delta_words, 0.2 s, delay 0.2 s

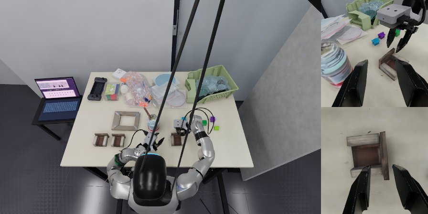R 113 956 438, -41 91 1, 5 1 100, 32. L -13 871 375, 66 30 69, 73 0 -69, 37. Camera 1034, -1 84 55, 100 1 0

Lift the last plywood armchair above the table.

R right 2 up 9 away 7 tipaway 1 ccw 4 tipright 1 open 1 L right 0 open 1
